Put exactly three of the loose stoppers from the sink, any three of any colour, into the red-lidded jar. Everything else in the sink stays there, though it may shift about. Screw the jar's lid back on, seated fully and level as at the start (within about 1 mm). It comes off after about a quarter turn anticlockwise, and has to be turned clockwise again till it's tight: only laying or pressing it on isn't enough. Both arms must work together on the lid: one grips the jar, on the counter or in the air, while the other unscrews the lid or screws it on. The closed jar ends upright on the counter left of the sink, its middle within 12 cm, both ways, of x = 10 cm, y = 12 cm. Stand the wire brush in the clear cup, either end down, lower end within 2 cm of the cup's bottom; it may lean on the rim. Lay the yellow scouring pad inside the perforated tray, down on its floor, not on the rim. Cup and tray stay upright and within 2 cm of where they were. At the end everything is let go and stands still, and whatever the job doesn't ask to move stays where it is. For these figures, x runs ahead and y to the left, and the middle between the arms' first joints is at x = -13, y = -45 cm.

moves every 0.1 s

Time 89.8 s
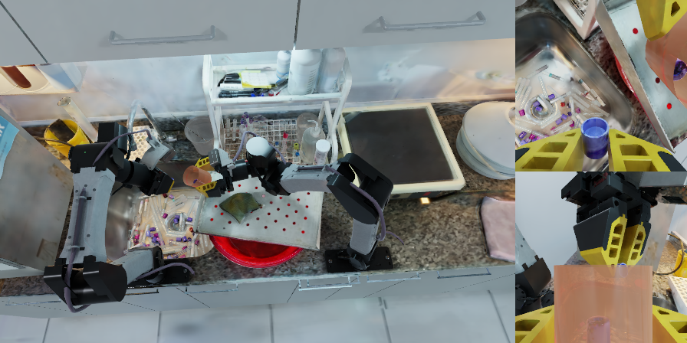C561 R452682346403501477477492597050 L435684345549584522572475436013

L525433492509500494500
L521448492505498494500
L517472493501497495500
L514486495500496496500
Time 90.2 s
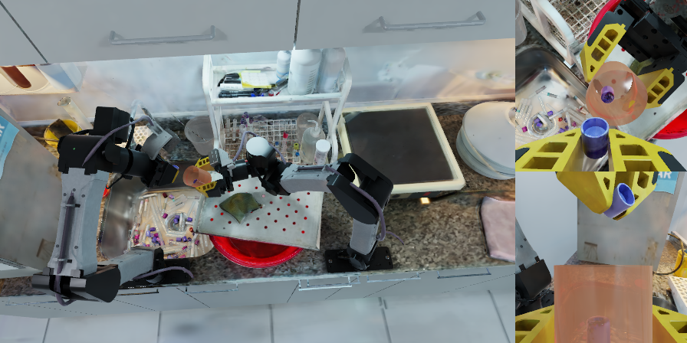C561 R452682346403501477477492597050 L442669344553581526569476432013

L513499497499496497500
L513505500500495498500
L510513499499495499500
L506517497498495499500
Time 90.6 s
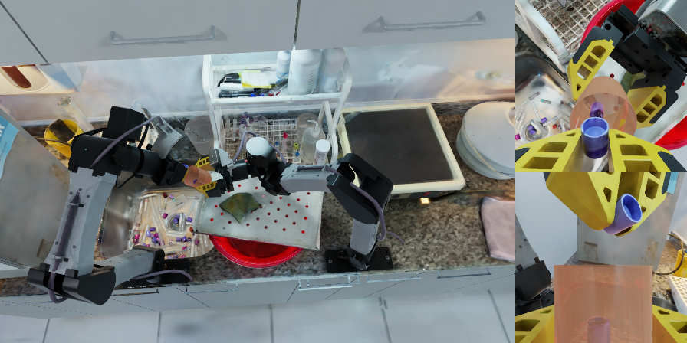C561 R452682346403501477477492597050 L447671346554580526569476432013

L504516497499495499500
L504513496500496499500
L501508495500496499500
L498503495501496499500
